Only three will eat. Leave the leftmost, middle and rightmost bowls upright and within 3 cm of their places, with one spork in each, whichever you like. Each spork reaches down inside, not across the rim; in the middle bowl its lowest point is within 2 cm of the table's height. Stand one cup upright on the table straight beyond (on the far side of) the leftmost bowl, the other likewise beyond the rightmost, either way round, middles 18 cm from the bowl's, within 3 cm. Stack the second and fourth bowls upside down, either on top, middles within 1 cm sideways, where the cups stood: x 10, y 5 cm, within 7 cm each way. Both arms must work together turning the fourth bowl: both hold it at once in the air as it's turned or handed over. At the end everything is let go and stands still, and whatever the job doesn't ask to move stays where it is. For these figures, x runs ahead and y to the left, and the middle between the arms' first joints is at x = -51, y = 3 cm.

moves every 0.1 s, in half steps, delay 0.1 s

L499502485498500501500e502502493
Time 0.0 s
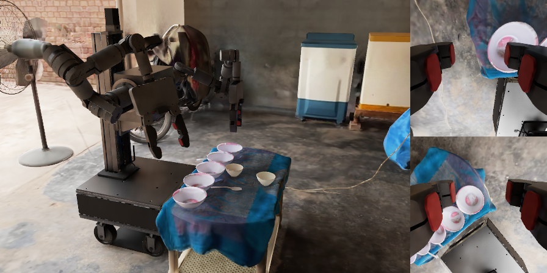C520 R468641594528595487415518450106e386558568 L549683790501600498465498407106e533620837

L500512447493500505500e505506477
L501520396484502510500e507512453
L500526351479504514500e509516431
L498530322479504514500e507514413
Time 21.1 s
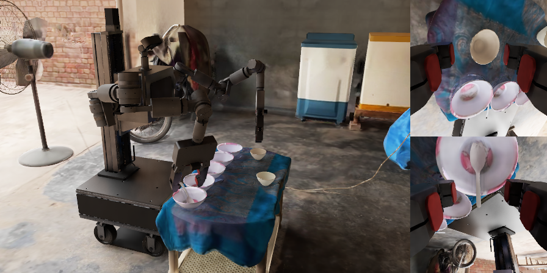C520 R481696622481590539409499458106e434587569 L583693764496589455486455412106e531627835

R500482500
R500474500
R500480500
R500482500
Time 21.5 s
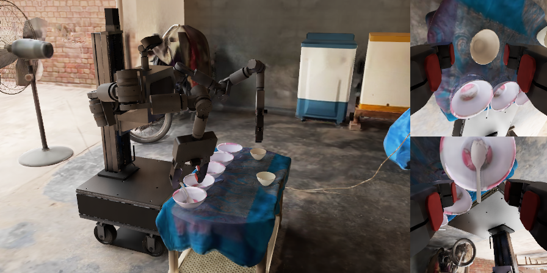C520 R481691622481590539410500457106e434585569 L583693764496589455486455412106e531627835

R500476500
R500480500
R502480499
R500476500
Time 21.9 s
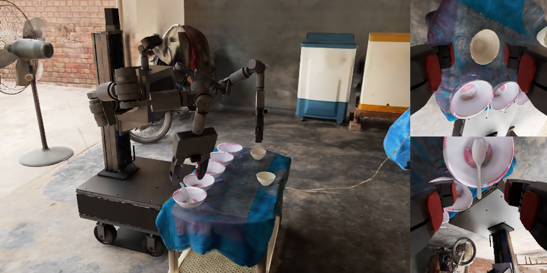C520 R481687622481590539410500457106e433583570 L583693764496589455486455412106e531627835

R500482500
R501492502
hold
hold
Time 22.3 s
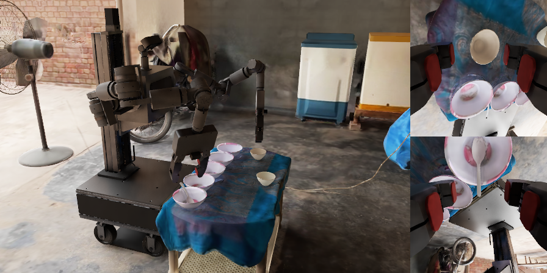C520 R481685622481590539410500457106e434582571 L583693764496589455486455412106e531627835

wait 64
R518506502495502498500e509498507
R567520508483510493500e535492532
R623530522470518487500e563486563
R660528543465522479500e576484588
R667518564467522473500e572486595
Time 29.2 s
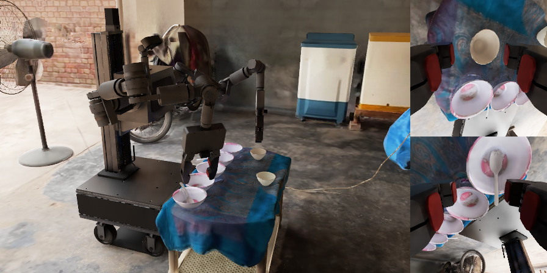C520 R498689625490596527406500467106e442580579 L583693764496589455486455412106e531627835

R644506570476518475500e557490590
R592500554487508481500e534494560
R536500523495502493500e512496523
R508500504
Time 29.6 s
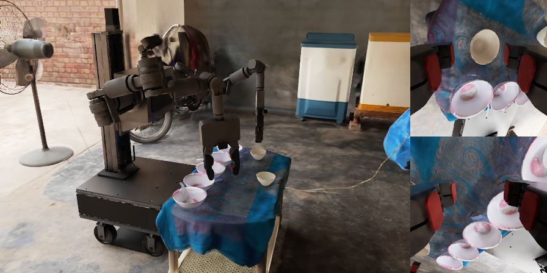C520 R523690638507599514404510476106e452578594 L583693764496589455486455412106e531627835

hold
hold
hold
hold
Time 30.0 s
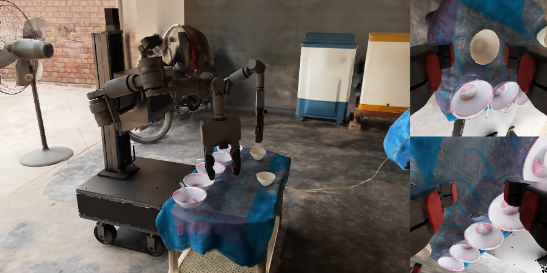C520 R524690638507599513403510477106e453578595 L583693764496589455486455412106e531627835

hold
hold
hold
hold
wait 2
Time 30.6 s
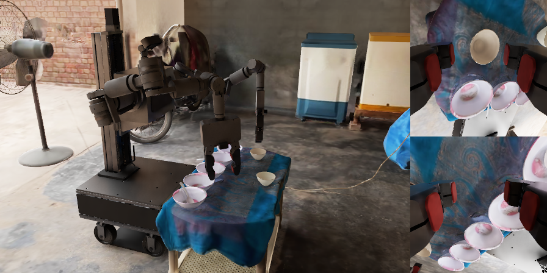C520 R524690638507599513403510477106e453578595 L583693764496589455486455412106e531627835

hold
hold
hold
hold
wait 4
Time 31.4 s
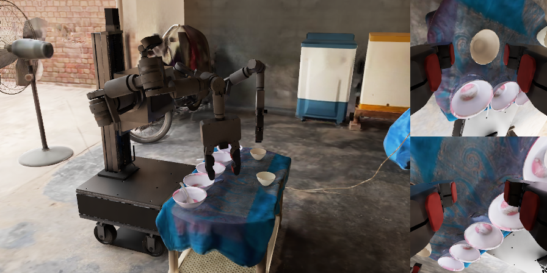C520 R524690638507599513403510477106e453578595 L583693764496589455486455412106e531627835

hold
hold
hold
hold
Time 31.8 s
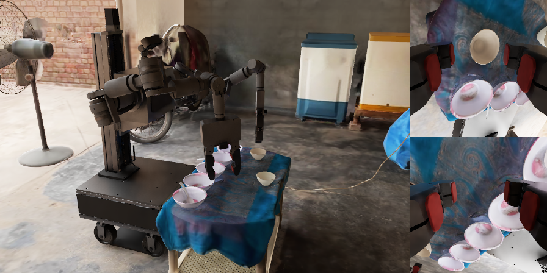C520 R524690638507599513403510477106e453578595 L583693764496589455486455412106e531627835

hold
hold
hold
hold
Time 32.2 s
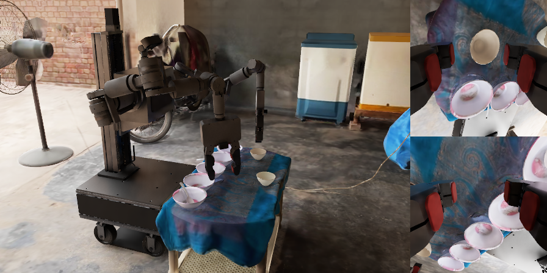C520 R524690638507599513403510477106e453578595 L583693764496589455486455412106e531627835

hold
hold
hold
hold
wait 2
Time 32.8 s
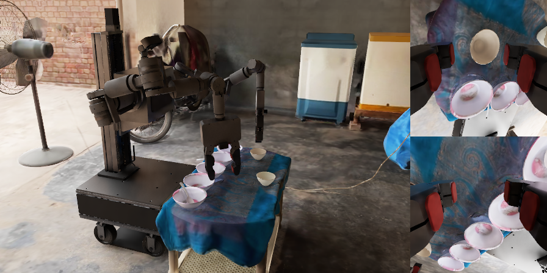C520 R524690638507599513403510477106e453578595 L583693764496589455486455412106e531627835

hold
hold
hold
hold
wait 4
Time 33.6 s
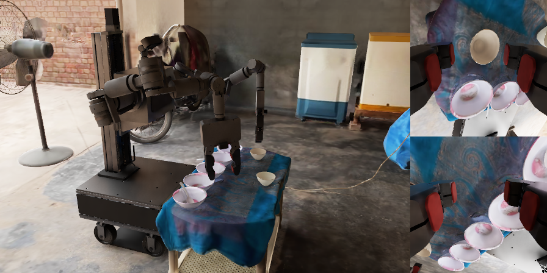C520 R524690638507599513403510477106e453578595 L583693764496589455486455412106e531627835

hold
R526512508498502494500e505504507
R592534533493508479500e525520536
R658550580491512463500e544538571
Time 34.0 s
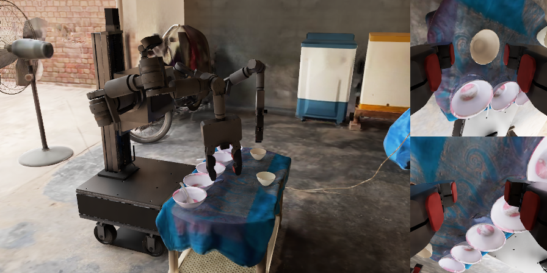C520 R529692639511599511403513478106e454579598 L583693764496589455486455412106e531627835

R682546629495506455500e551548595
R656528653502498459500e542548593
R595512623505496473500e523534564
R537502555502498489500e509514526
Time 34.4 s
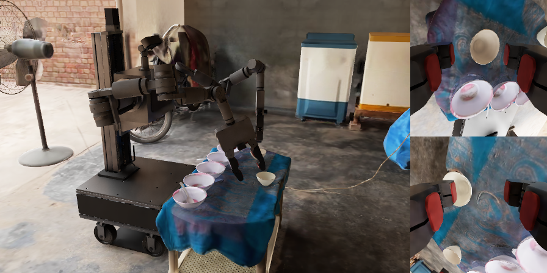C520 R561699664538592509410539481106e462587613 L583693764496589455486455412106e531627835

R508500510
R501500497
hold
hold
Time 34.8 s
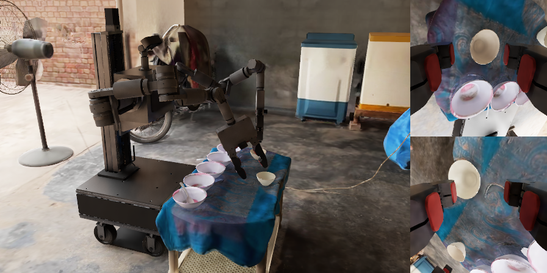C520 R563699668541591510412542480106e463589616 L583693764496589455486455412106e531627835

hold
hold
hold
hold
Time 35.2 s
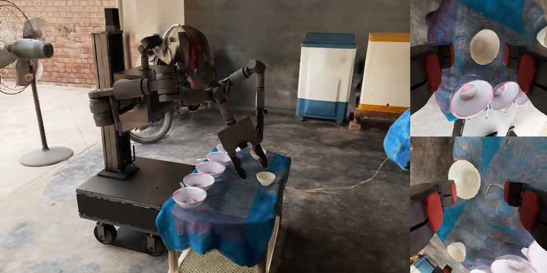C520 R563699668541591510411542480105e463589616 L583693764496589455486455412106e531627835

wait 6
R506512498500500500480
R511522496500500500480
R508518497500500500515
R508518499500500500480
R512522498500500500488
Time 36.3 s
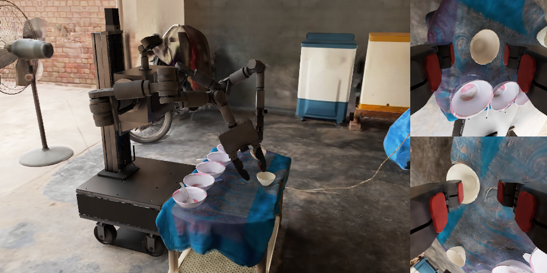C520 R565703666541591510411542482066e464591616 L583693764496589455486455412106e531627835

R508516497500500500518
R506516500500500500489e504524499
R511520500499500498505e505530502
R506516500500500500493
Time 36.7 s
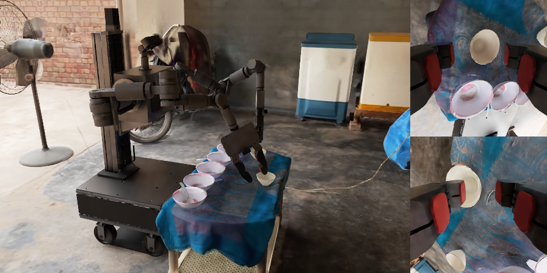C520 R567706666542590509412543481064e465595618 L583693764496589455486455412106e531627835

R504516501500500500496
R509518501500500500494
R507516502
R505514502
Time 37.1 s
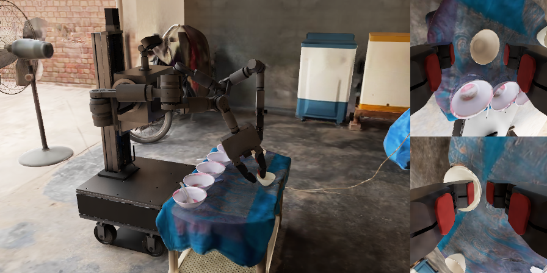C520 R569710666542590509411543482047e465598619 L583693764496589455486455412106e531627835

R505514502500500500483
R505510502500498500493
R503504501500498500484e500516500
R500500500500500500460e499514498
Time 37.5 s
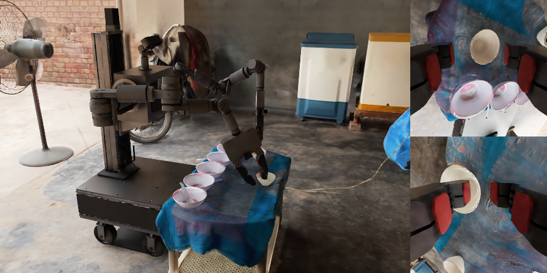C520 R570712666542590509411543481030e465600620 L583693764496589455486455412106e531627835

hold
hold
hold
hold
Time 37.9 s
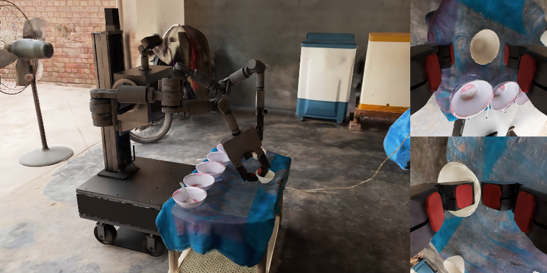C520 R570712666542590509412543481002e466602620 L583693764496589455486455412106e531627835

R500494500
R500488500
R500480500
R500474500
R500472500
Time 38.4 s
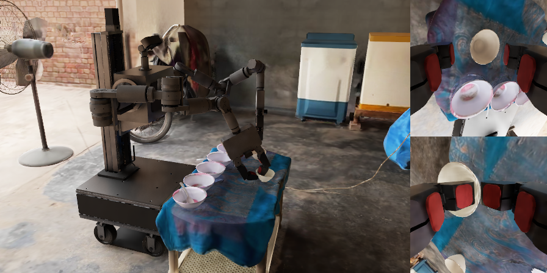C520 R570709666542590509412543481002e465600620 L583693764496589455486455412106e531627835

R500470500
R500482500
R500494500
Re500510500
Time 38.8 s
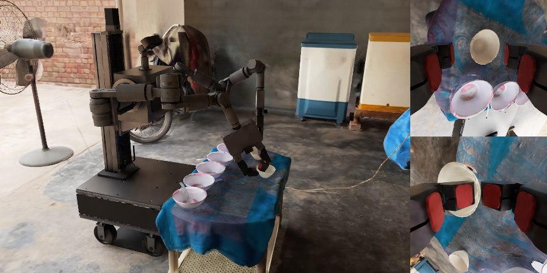C520 R570704666542590509412543481002e465598620 L583693764496589455486455412106e531627835

Re500512500
hold
hold
hold
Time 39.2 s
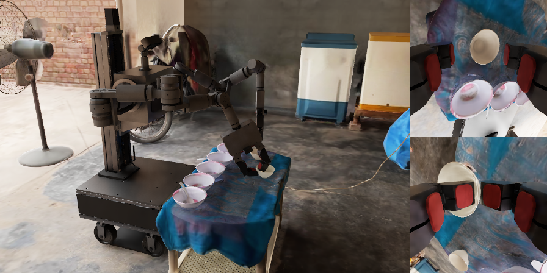C520 R570704667542590509412543481002e465599619 L583693764496589455486455412106e531627835

hold
R503498490499498498500e500498494
R513488464496492495500e494488472
R519480428490486491500e487474445
R518474394487482488500e478460419
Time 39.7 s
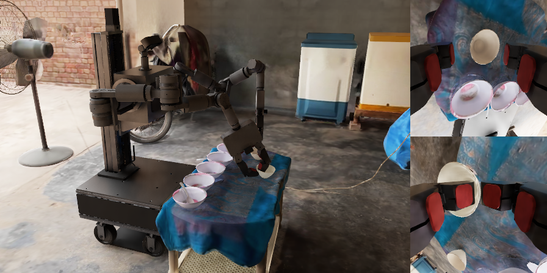C520 R571703662543590510414544476002e464597614 L583693764496589455486455412106e531627835

R500478364485480488500e461450397
R474486344487478492500e444442384
R442498332488480496500e425438378
R409512333493484498500e407438380
